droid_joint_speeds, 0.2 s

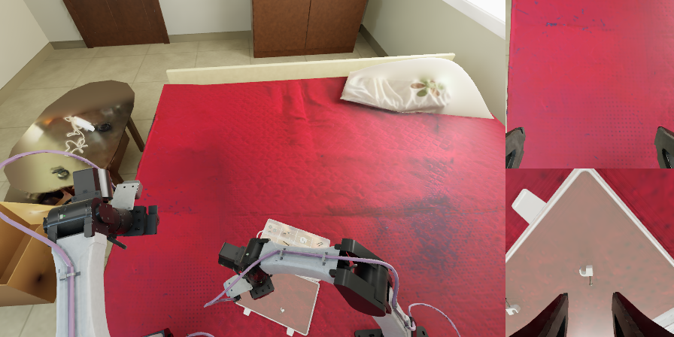R joints 65 123 91 -59 0 -44, 169 53 53, -1 -1 -100, 94 33 -1, 30. L joints 13 75 91 -80 7 11, 273 353 317, 46 -1 -89, 0 -100 1, 90. Camera -67 56 907, 64 -1 -76, -6 -100 -3

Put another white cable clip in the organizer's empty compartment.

[0.01, 0.01, -0.01, 0.02, 0.00, 0.01, 0.67, 0.00, 0.00, 0.00, 0.00, 0.00, 0.00, 0.00]
